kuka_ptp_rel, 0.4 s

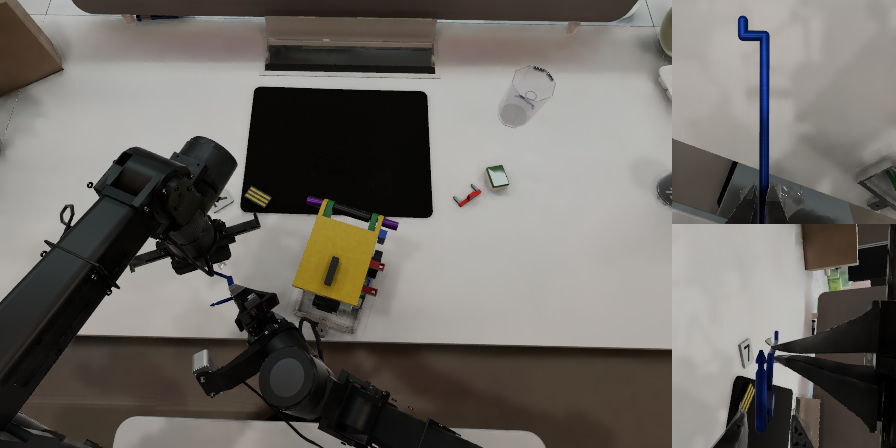R joints 68 101 55 28 22 -73, 258 135 153, 68 67 -31, 34 9 94, 23. L joints -22 104 94 -81 -4 -43, 310 190 138, -3 5 -100, 38 -92 -6, 4. Camera 143 -4 756, 35 1 -94, 4 -100 0

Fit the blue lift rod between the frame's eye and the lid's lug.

R: PTP_REL {A1 -0.77, A2 2.09, A3 1.76, A4 0.40, A5 -0.73, A6 -0.27}
R: GRIP(24.0)
L: GRIP(0.0)
